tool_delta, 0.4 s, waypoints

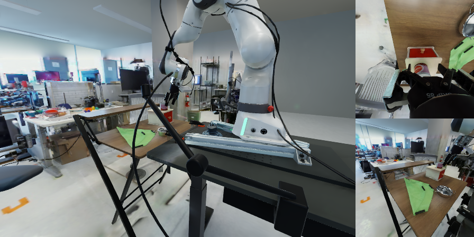R -63 188 1110, -30 94 16, -50 -1 -87, 89. Camera 335, 0 25 97, 100 0 0

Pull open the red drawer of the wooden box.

R550508507513500497466
